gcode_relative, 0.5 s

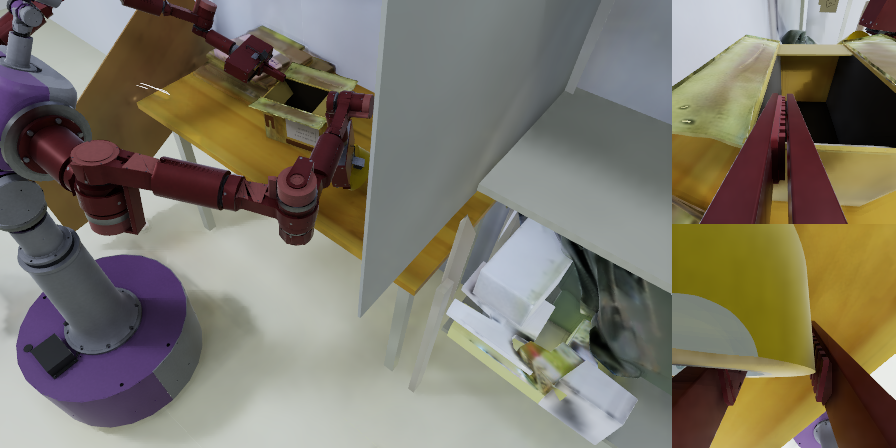R 668 -516 85, 18 -2 -98, -82 -56 -14, 31. L 815 -115 170, 28 -91 -31, -96 -29 -1, 0. Base. Camera -79 -1124 1062, 48 42 -77, 66 -75 0

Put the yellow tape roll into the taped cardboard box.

T1 G91 G1 X-3.5 Y-8.2 Z20.9 A-9.6 B-5.8 C7.5 S20.1
M100 (base) 0.0 0.0 0.1
